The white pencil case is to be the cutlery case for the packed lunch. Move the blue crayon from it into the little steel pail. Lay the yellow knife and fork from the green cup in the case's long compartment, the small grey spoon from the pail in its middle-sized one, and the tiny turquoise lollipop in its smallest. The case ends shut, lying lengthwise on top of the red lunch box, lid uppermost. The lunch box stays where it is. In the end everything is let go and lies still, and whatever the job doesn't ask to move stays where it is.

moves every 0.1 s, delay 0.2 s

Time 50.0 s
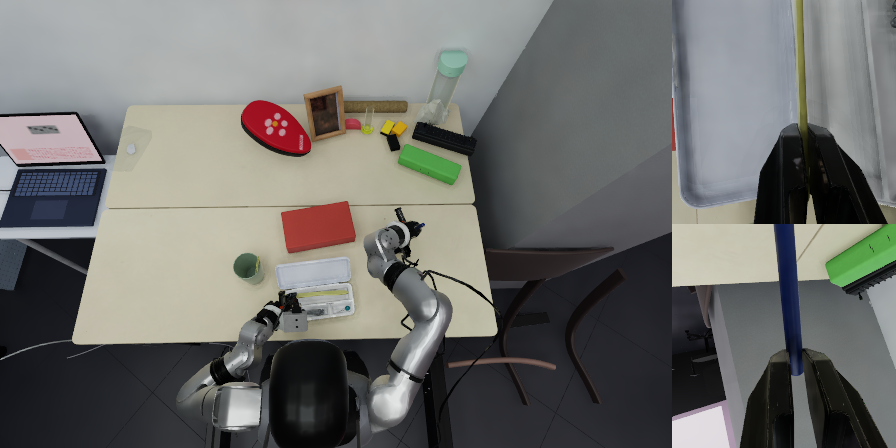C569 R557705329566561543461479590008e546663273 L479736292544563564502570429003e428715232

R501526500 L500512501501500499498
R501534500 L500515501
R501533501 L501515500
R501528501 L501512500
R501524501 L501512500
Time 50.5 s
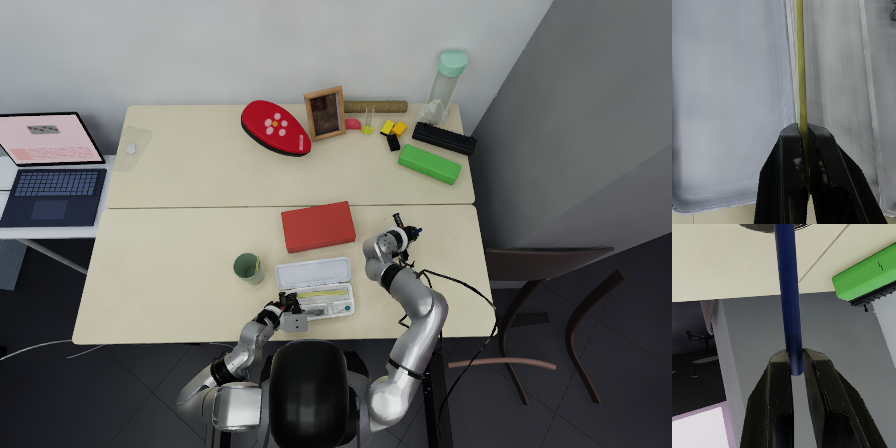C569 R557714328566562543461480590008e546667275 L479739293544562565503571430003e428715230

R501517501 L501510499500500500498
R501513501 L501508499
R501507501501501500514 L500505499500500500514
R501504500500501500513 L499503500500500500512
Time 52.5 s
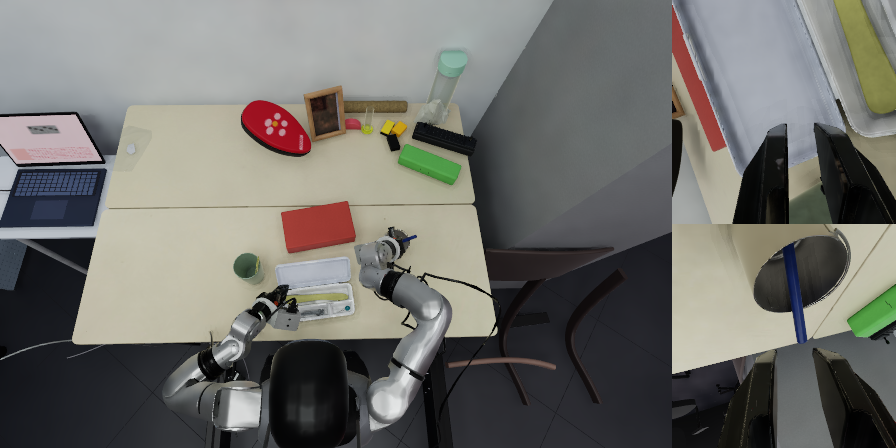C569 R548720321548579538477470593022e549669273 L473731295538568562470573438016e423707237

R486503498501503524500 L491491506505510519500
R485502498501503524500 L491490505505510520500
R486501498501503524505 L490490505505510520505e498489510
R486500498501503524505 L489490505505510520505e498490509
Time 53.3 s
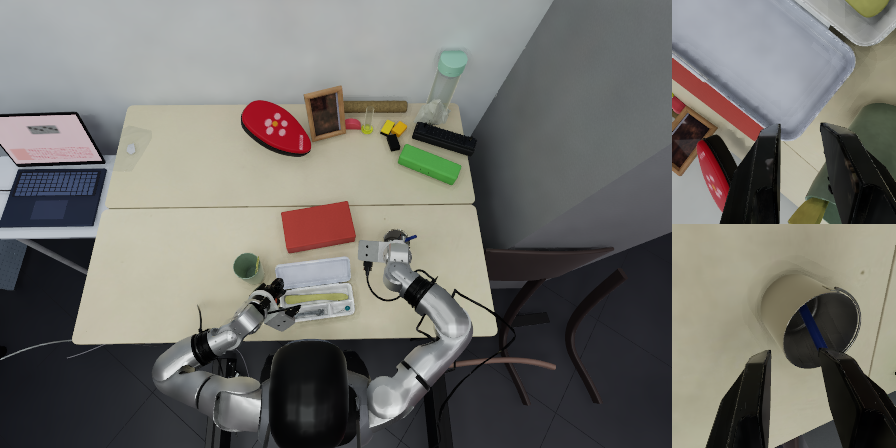C569 R543724317505594533507467594027e560673266 L468724298521575562426554460022e420698245

R488496498502503525500 L488487502505509520500
R488495498502503525500 L488489500504509520500
R488494498503503525506 L489489500505509520506
R488493499503503524506 L488490501505509520506
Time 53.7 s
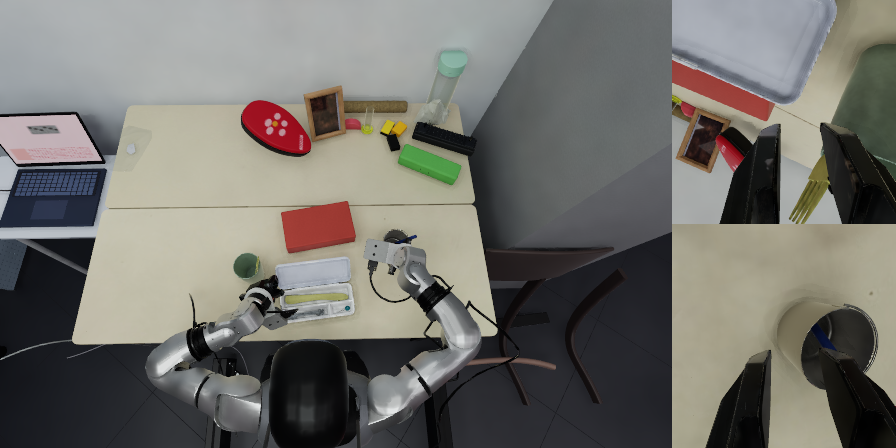C569 R540726316482593532521472594027e565675262 L464719299510575566411536473022e419692248

R489493498503503524505e509510486 L486491502505509520505e497480500
R489492498503503525500e508510486 L484490503506509520500e497480498
R491489499504503525500 L485492505507509519500
R492486500505503523500 L489494505507509517500
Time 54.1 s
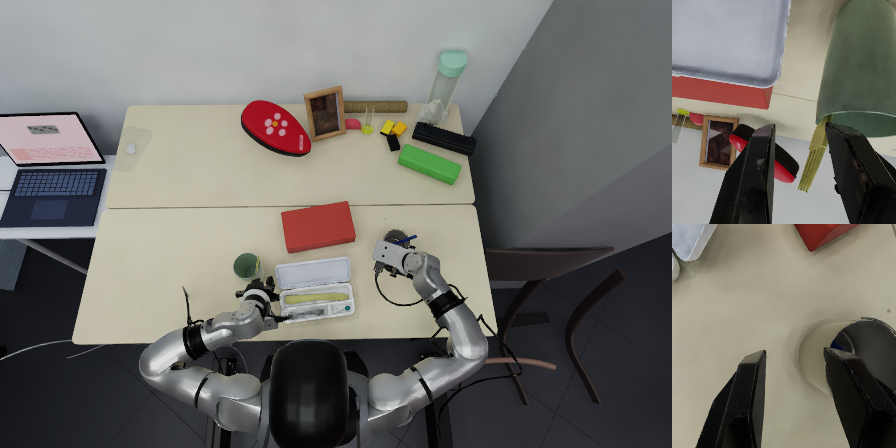C569 R538727313460586532532480593033e568678257 L461716298501572569402514486028e418687249

R493489501504502517500 L492494506506506512500
R493490499503502517500 L494493507508506512500
R494491498503502520500 L494493508510507514500
R495492495503503523500 L496493509513509515505
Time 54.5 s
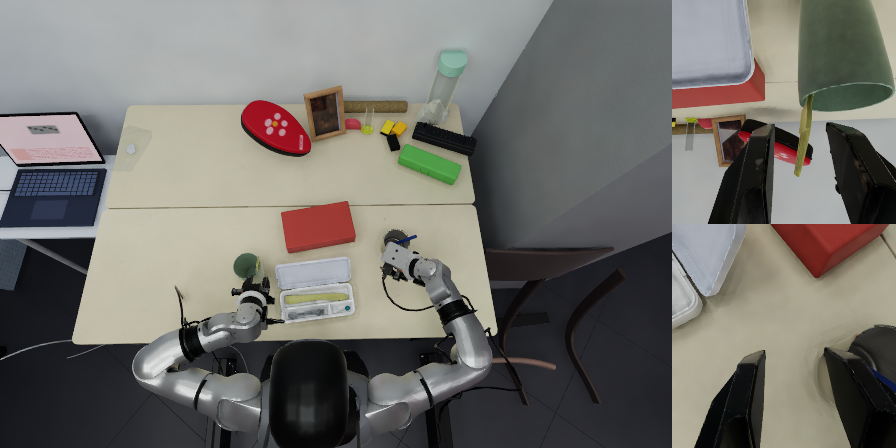C569 R536726312442574535540488591034e570681253 L458715299496568573400497497029e417684248

R495489496504504523500 L498494508515509514505
R495488498504502516500 L498495507512505510500
R497488501504501509500 L499495505507502505500
R498490503503500504500 L499496504503500502500
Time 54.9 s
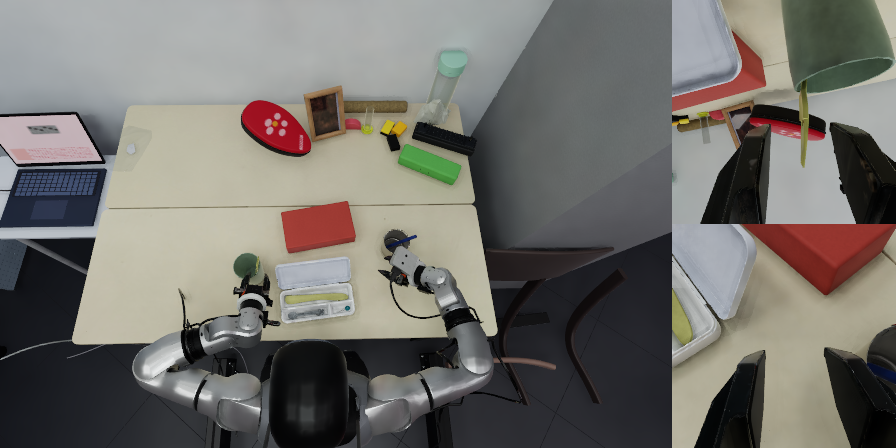C569 R535727309429559538546498589034e571683250 L457714300494558582402481507033e417684247

R499494501 L497496504
R500495501 L497497504
R499495501 L497496504
R499496501 L498497503
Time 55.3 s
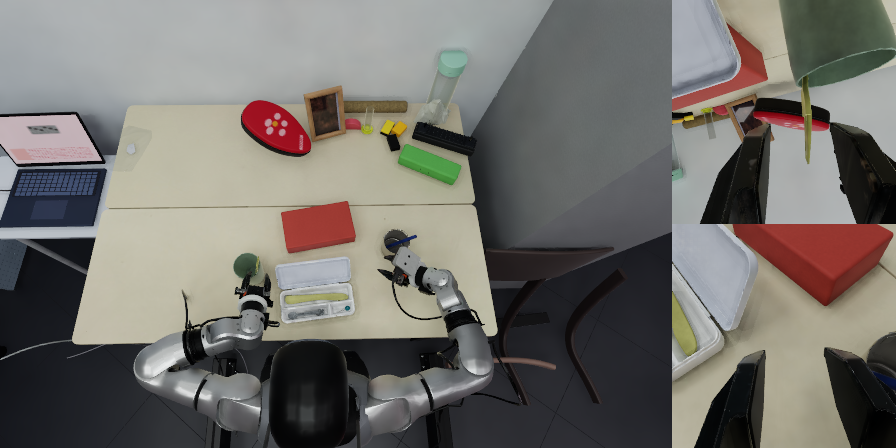C569 R535725310426555539547499588034e572683249 L457714300494555583403478508033e417685247

R500497500 L498498502
L499498502
L499498501
hold
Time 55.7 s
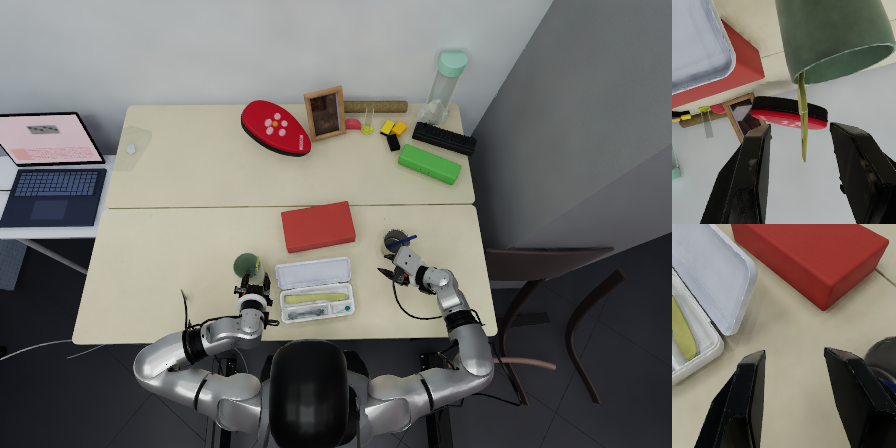C569 R535724310426554540547499588034e572683249 L457714301494554584403477507033e417685248

hold
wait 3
L500504504500495500500
L499506509500491500500
L497509513500487500500
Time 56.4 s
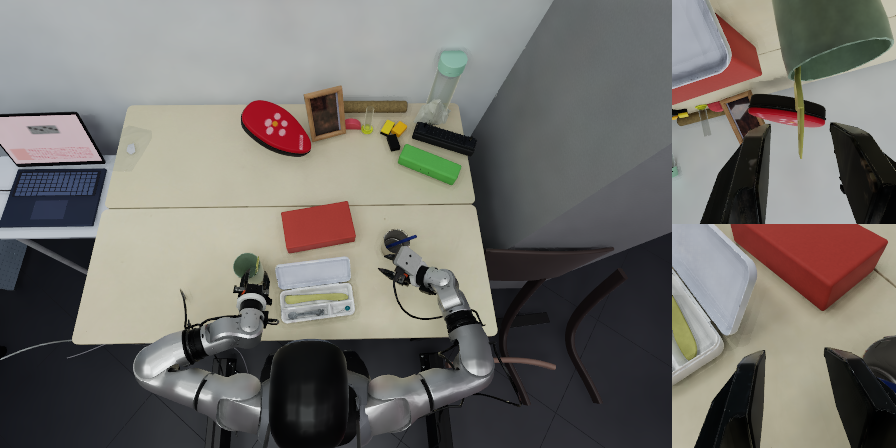C569 R535724310426554540547499588034e572683249 L457713301493554584403477507033e417684247

L493508513500486501500
L495505509500490501500
L495503508500495501500
L497503508
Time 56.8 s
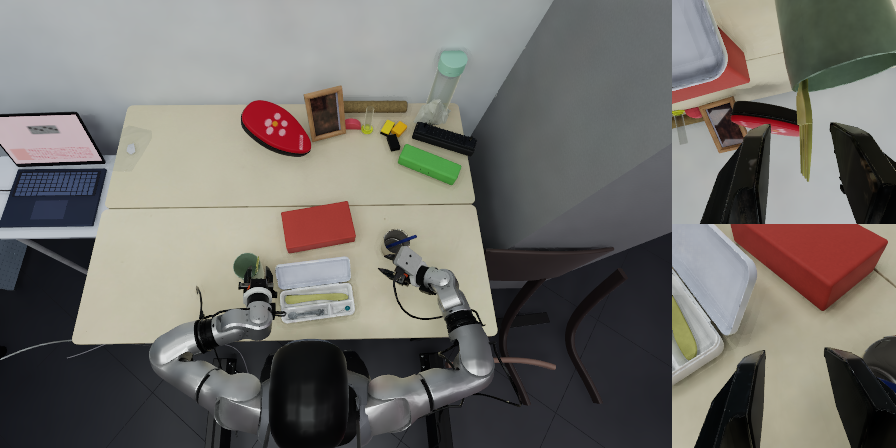C569 R535724310426554540547499588034e572683249 L457716305483554582403478494033e421691253

L498504509
L499502506e500494503
L500502506e500493503
L499503506
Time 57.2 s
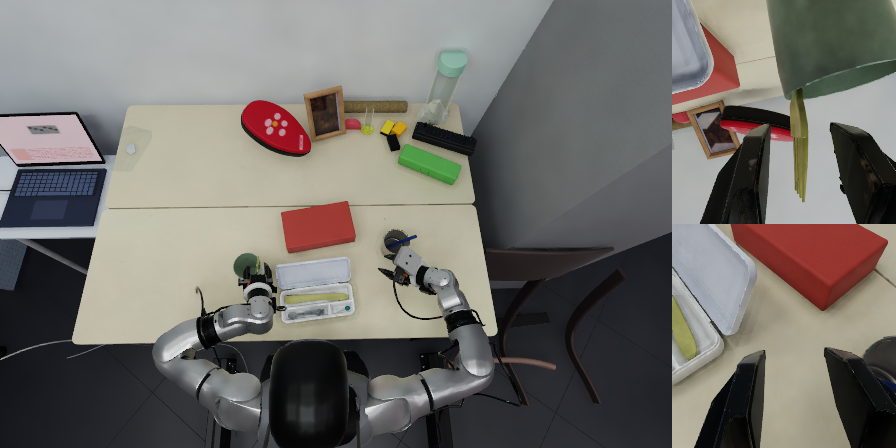C569 R535724310426554540547499588034e572683249 L455717307480555581403478491033e422691254

L499505505
L499502505
L500501503501500501466
L501500502501500501466
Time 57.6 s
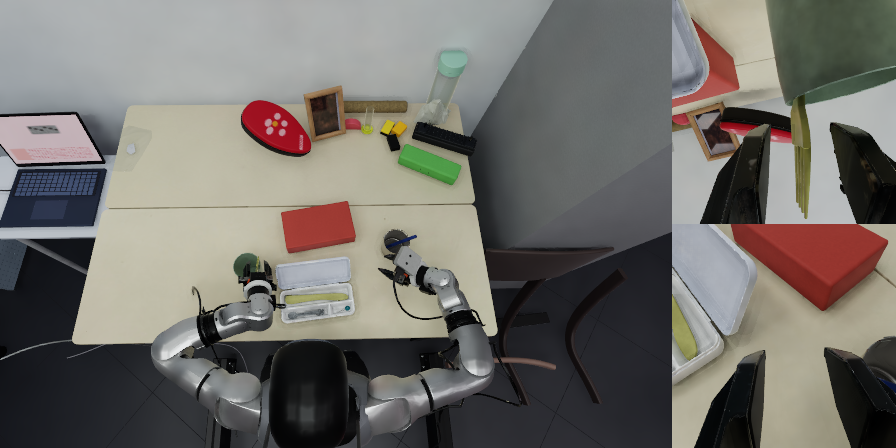C569 R535724310426554540547499588034e572683249 L455718309480555581403478491033e422690255

L501500501501500501480
hold
hold
hold
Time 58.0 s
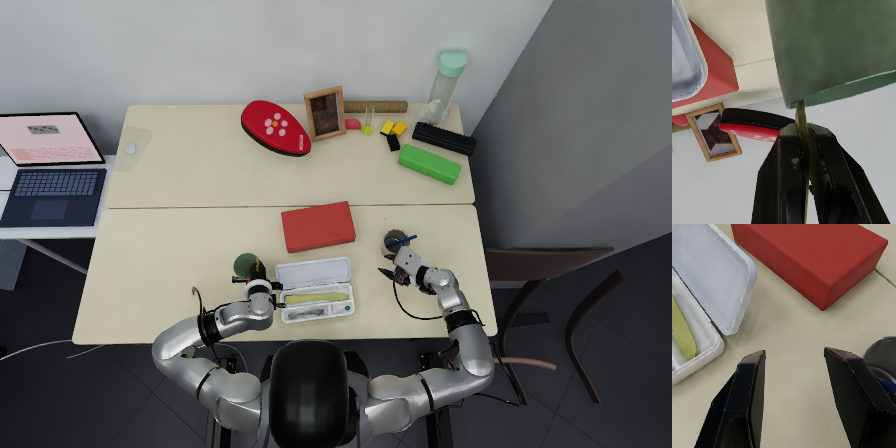C569 R535724310426554540547499588034e572683249 L455719309480554581403477491005e422690255

hold
hold
hold
hold
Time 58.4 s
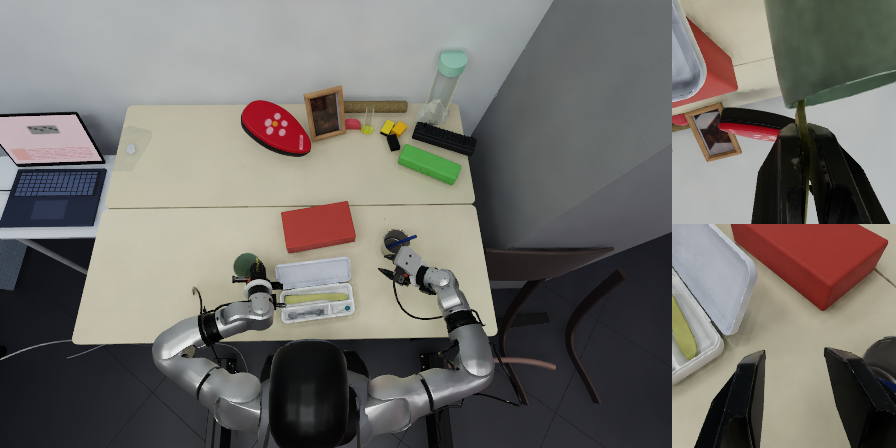C569 R535724310426554540547499588034e572683249 L455719310479554582403477491004e422690255

L500493501
L499488502
L497472504
L495458506
L494449506
L494450505497500499496
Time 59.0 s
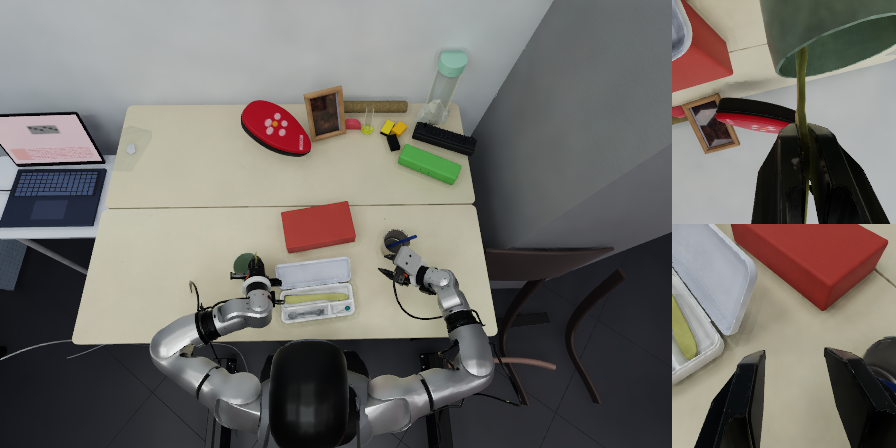C569 R535724310426554540547499588034e572683249 L454711311479552583403476491004e422686256

L494456507497500495496e500467497
L494461509496500491496e500471495
L497477509495498485496
L504490508493498480496
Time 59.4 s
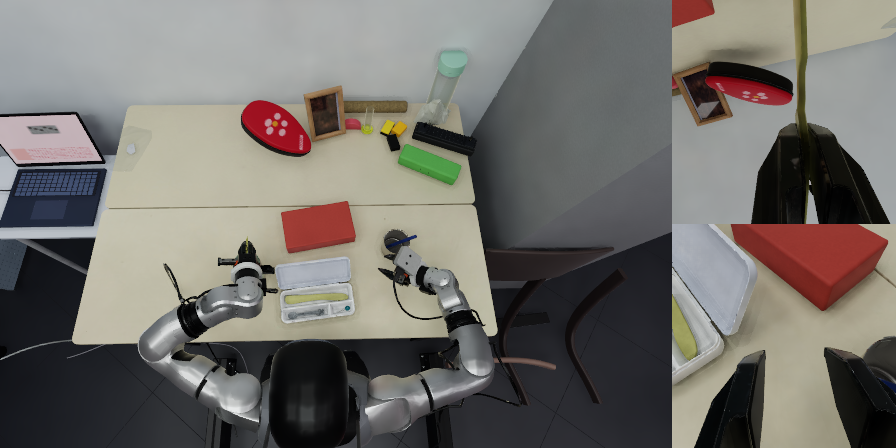C569 R535724310426554540547499588034e572683249 L453692314481551584403478491004e422675257

L508498506494496477496
L512498505495494475496
L513504503494493475496
L513507501493492476496
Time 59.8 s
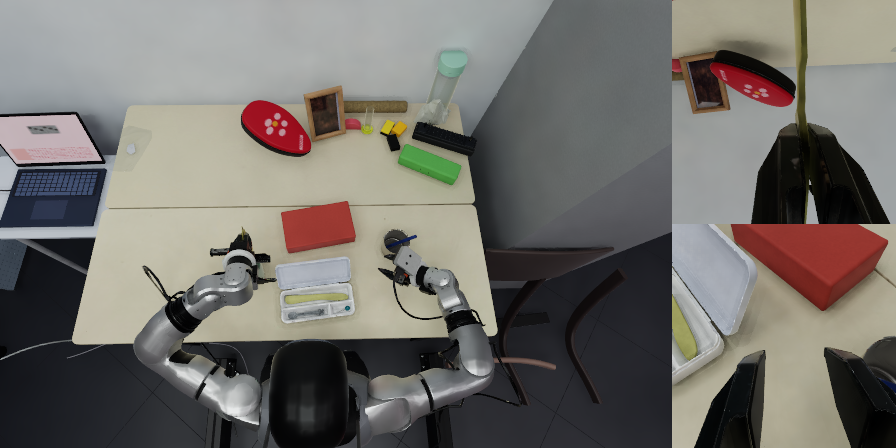C569 R535724310426554540547499588034e572683249 L453688317489559580401497488004e422672257

L511510499492492476496e499500498
L511509498492492476496e498499496
L509512496491492477496
L512513494491492477496
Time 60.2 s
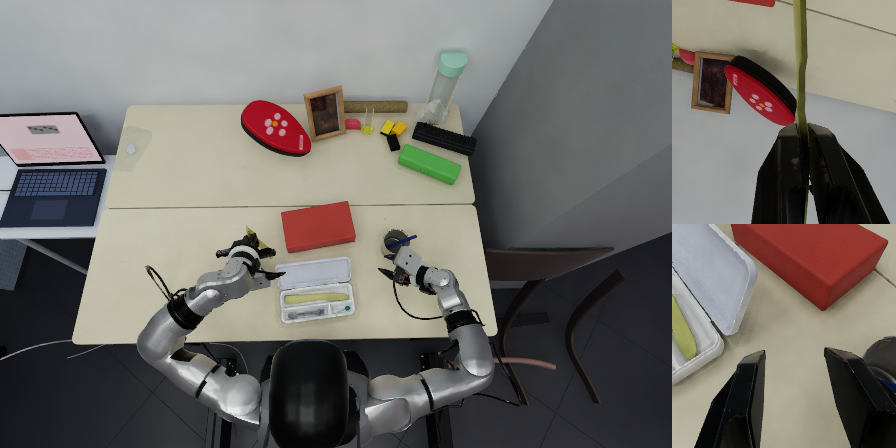C569 R535724310426554540547499588034e572683249 L457691317499566575405523479004e423673258

L510512493491492478496
L511509492491492478496
L510509491491491478496
L511510490491491478496
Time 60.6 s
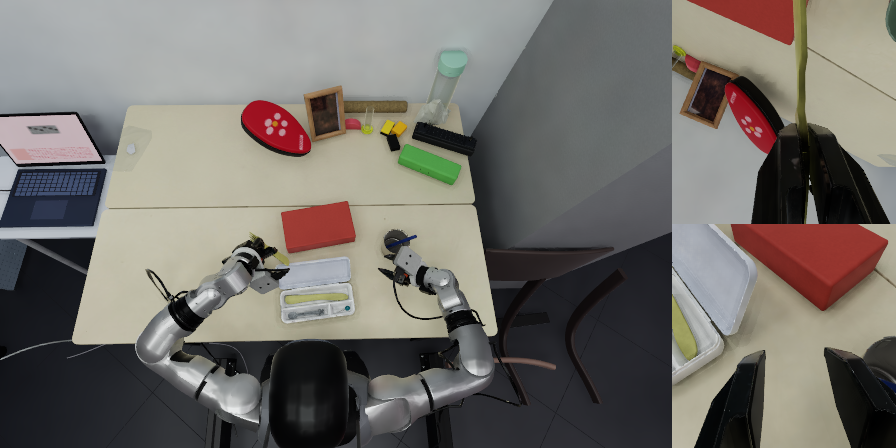C569 R535724310426554540547499588034e572683249 L461696315510573567416542467004e422674256

L511513490491490478496
L511516489491490479496
L511521489490489479496
L512523488490489480496
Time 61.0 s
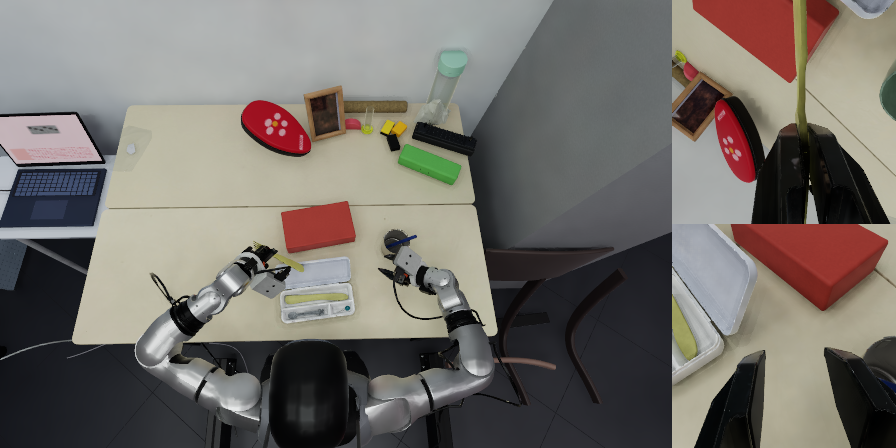C569 R535724310426554540547499588034e572683249 L464702312521577560432556453004e420677255

L513524488490489480496
L515525488491489480496
L515526487491488481496
L515526486491487482496
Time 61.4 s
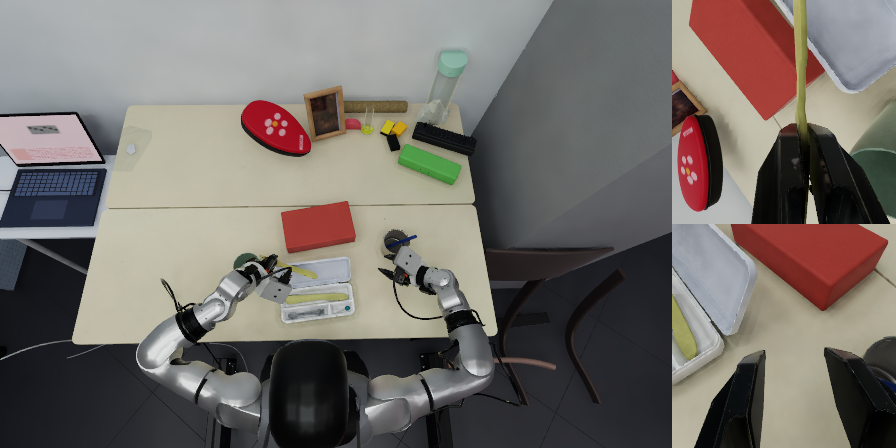C569 R535724310426554540547499588034e572683249 L468711308530578554450562439004e419681253

L515525485491487482496
L516526484490486482496
L516524483491487483496
L514521484492488486496
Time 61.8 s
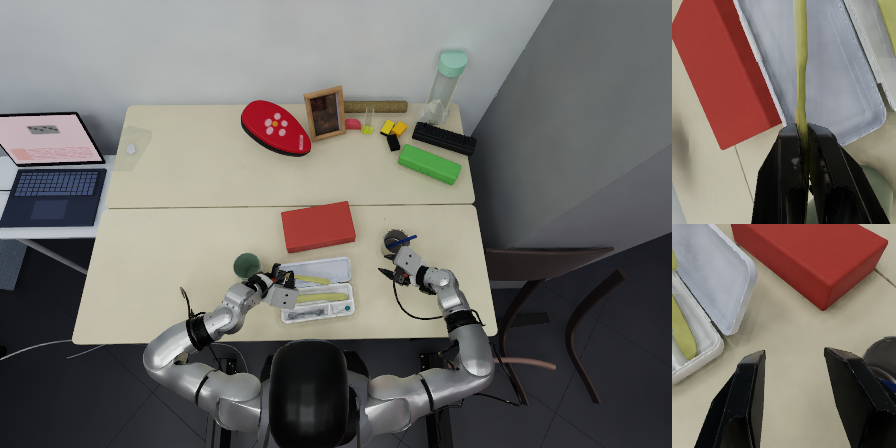C569 R535724310426554540547499588034e572683249 L474723301541577549477561424004e420689251

L510516487494491490496
L508513490496493492496
L507512491496494494496
L507511491496495494496
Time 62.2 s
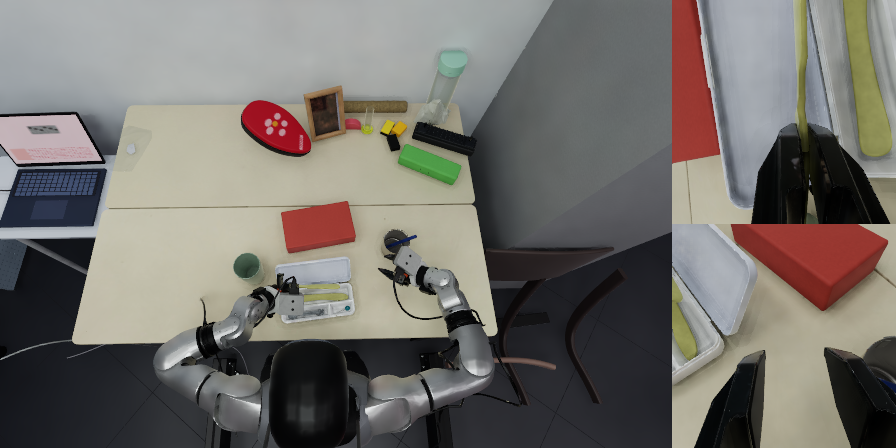C569 R535724310426554540547499588034e572683249 L478730297546574548496556417004e421696250

L506510492497496495496
L504509493497497496496
L505507494498498497496
L504507494498498497496
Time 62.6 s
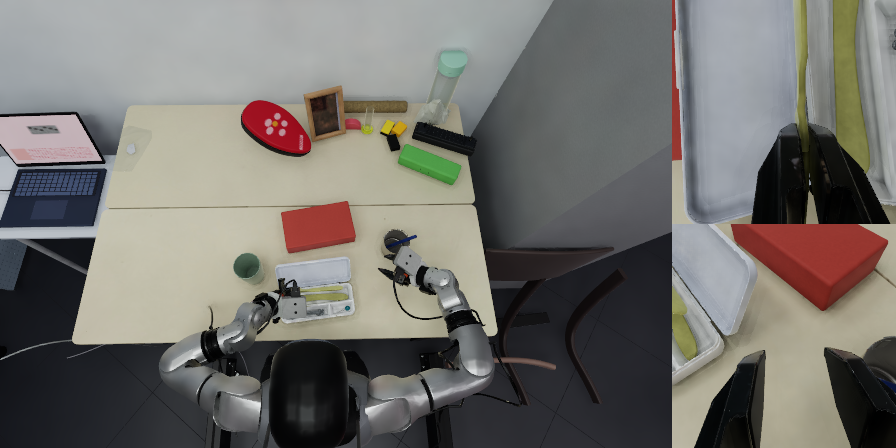C569 R535724310426554540547499588034e572683249 L480734294548573548506552415004e422701248

L504508493498498497496
L504507493498498497496
L503504495
L501502497
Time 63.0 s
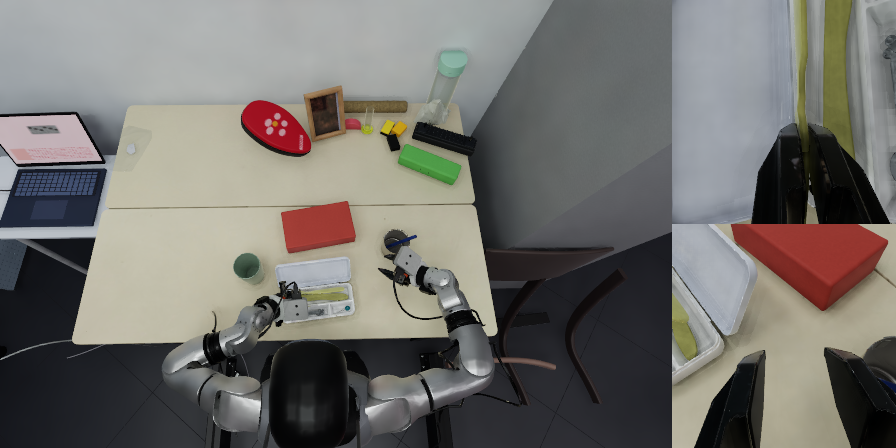C569 R535724310426554540547499588034e572683249 L481736293549572548510550414004e423703247

L501500498
L501500498
L501500498
L501500498
L501500498
L501500498
hold
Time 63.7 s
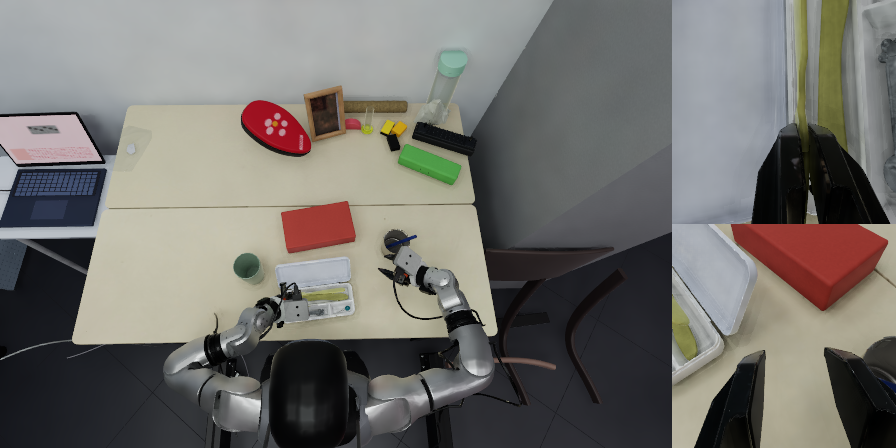C569 R535724310426554540547499588034e572683249 L482737292550572548511550414004e423704246

hold
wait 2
R490502505495500506500 L500507501501500502496
R480503509489500512500 L499514502503500503496
R476503507486501518500 L499517503504500504496
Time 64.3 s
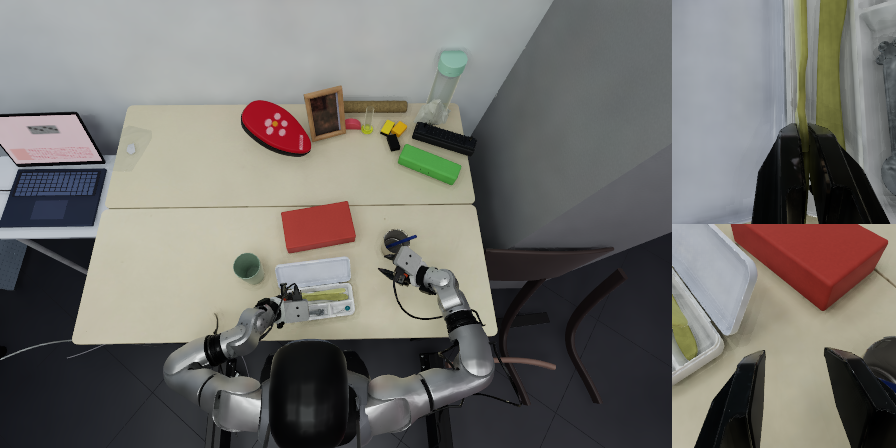C569 R535724310425553540547499588034e571684249 L482737292550572548511550414004e423704246

R481504500485502519500 L499515504505500503496
R483504494487502521500 L500511503503501502496
R484504492489503522500 L500508502503501502496
R480506495491504522500 L500504502502500501514
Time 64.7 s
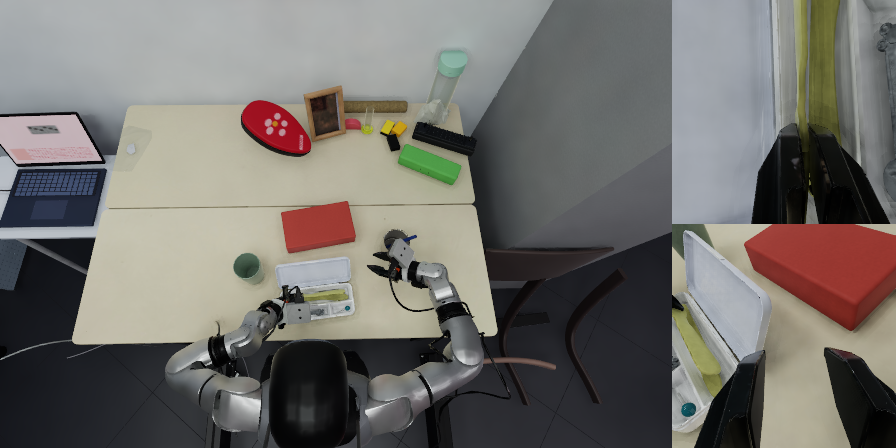C569 R527725311416543533545521587034e569689254 L482742292547572551509553416004e424705246

R476507498493504523500 L500502501501500500510
R482504500496502515500 L497496498501500500507
R493501501499501507500 L494491495
R499498501 L492480493
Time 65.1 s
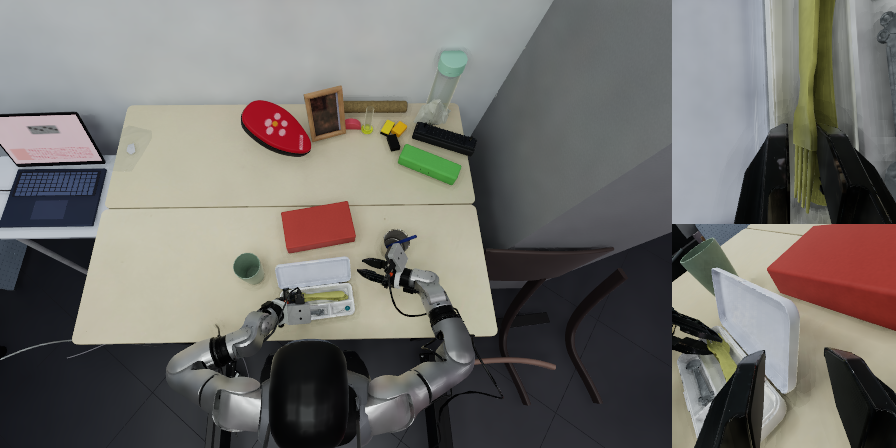C569 R520728309409525532541543581034e567695254 L481744292547572551509554416014e424706245

R498498501 L492472492
R497499500 L487478497495496495500
R497499500 L483487503490491491500
R498499500 L481494505487488489495
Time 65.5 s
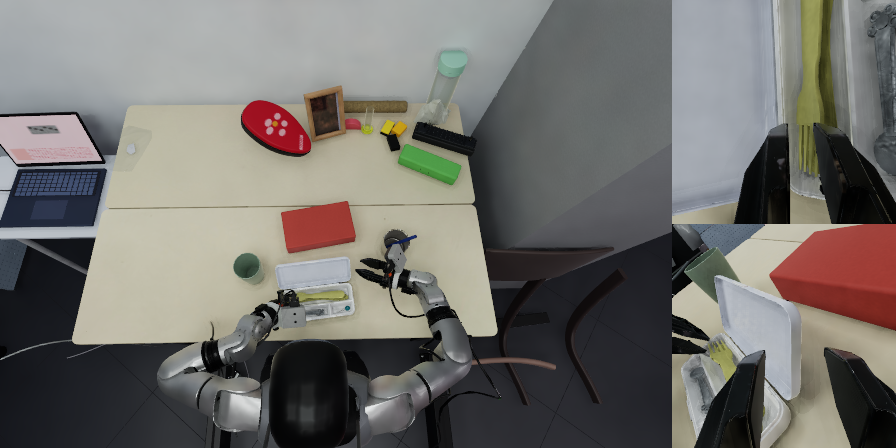C569 R520728309409523533540544580034e566696254 L479739290546572552508555417014e421703243

R498499500 L480495504488487489495
L479497500489487489500
L479497500489486488500
L480499500490487488500
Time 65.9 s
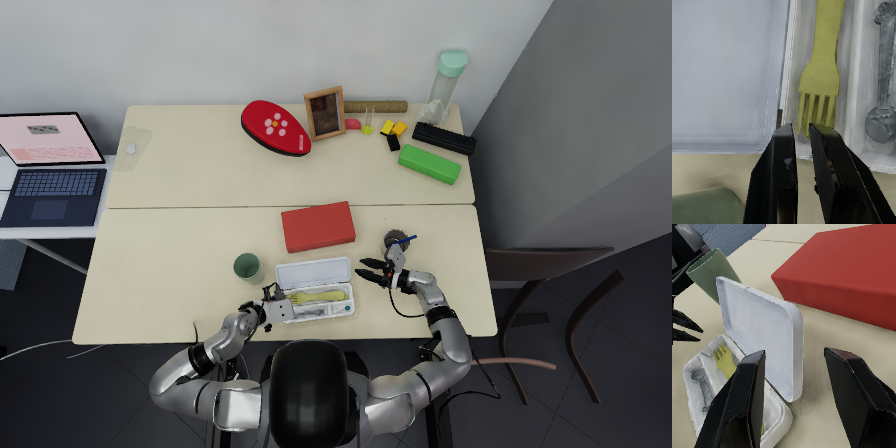C569 R520728309408522533540544580034e566696254 L472737289548574547527539412009e419700237

L480500500490487488500
L483505500490487488500
L487507502491488489500
L491507502493491491500
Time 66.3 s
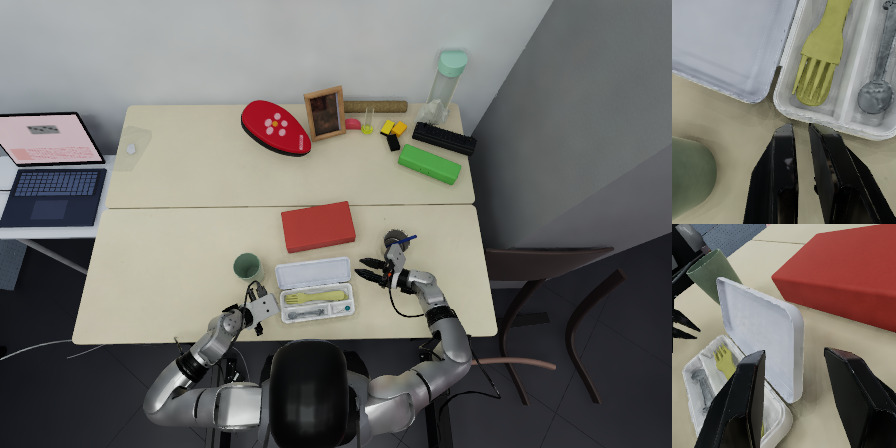C569 R519728309408522533540544580034e566696254 L465739287551574544545521413009e418700230

L494507503494493493491
L497507503496495495491
L498508503496495495500
L499508502496496495500
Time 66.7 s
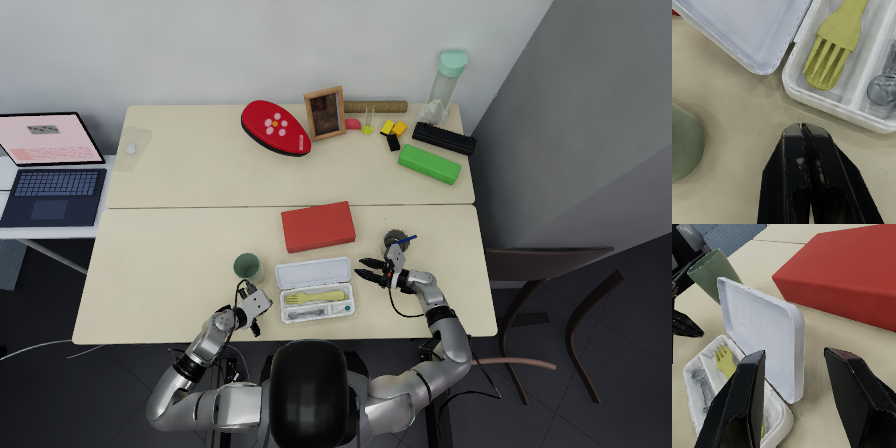C569 R519728309408522533539544580034e566696254 L462741288553572544556510417001e419702228

L499508503495496495500
L500508503496496495500
L500505501497498497500
L500503500
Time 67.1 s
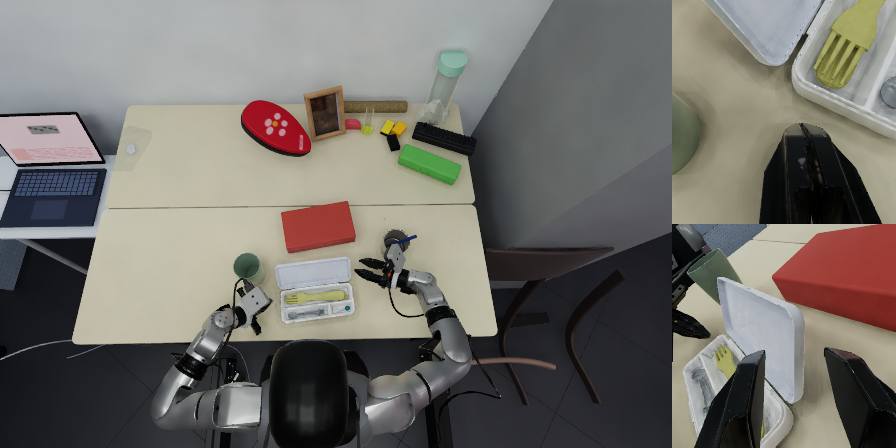C569 R519728309408522533539544580034e566696254 L461744289554571544560503420000e420704228

hold
hold
hold
hold
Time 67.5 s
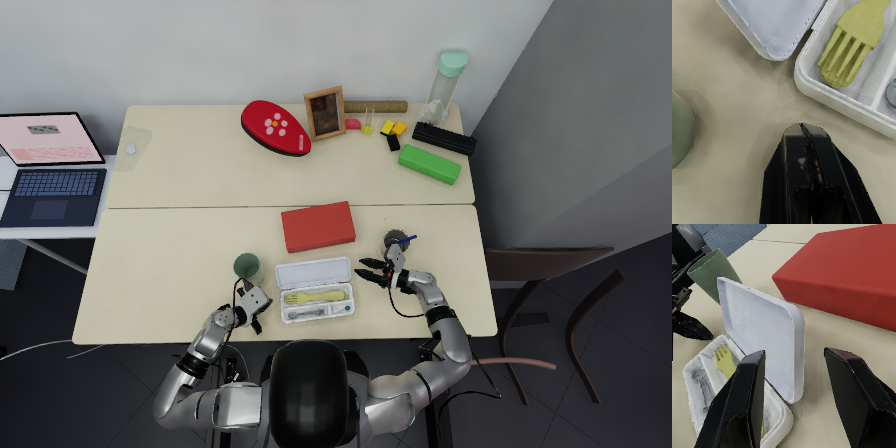C569 R519728309408522533539544580034e566696254 L461745289555571544561501421000e420705228

R488503506
R475506511499500500500
R474508509500499499500
R483509505501499497500
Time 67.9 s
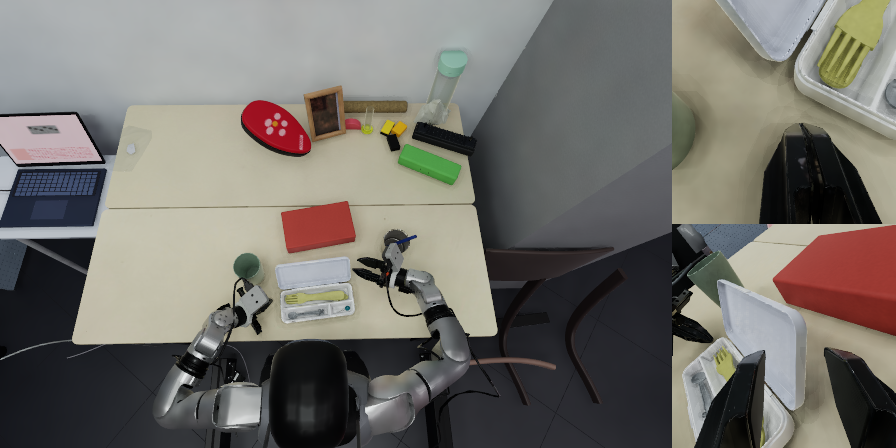C569 R516728310408521533539544581034e565697255 L461745289555571543561501421000e420705228

R494503496508496494500
R499497491514493492500
R502494486519490491500
R501496484520489491500
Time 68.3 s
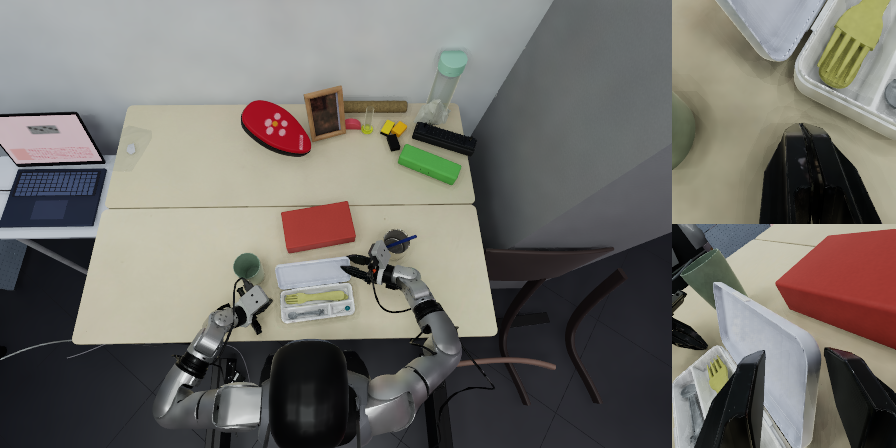C569 R510729311407522531538539584034e563699257 L461745289556571543561500421000e420705228

R501497483520489491500
R501497483520489491500
R502498483520489492500
R502499484520489492500
